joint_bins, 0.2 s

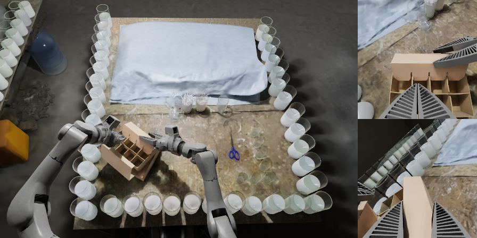R joints -49 4 -10 -87 20 -63 25, 633 137 159, 46 77 -44, 52 -64 -57, 59. L joints 7 63 53 -102 -58 77 -25, 599 246 220, 35 -29 -89, -64 -77 0, 0. Camera 76 -12 1361, 48 -2 -88, -2 -100 1

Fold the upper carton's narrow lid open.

142 132 144 153 138 116 133 118 128 128 128 128 128 128 128 0
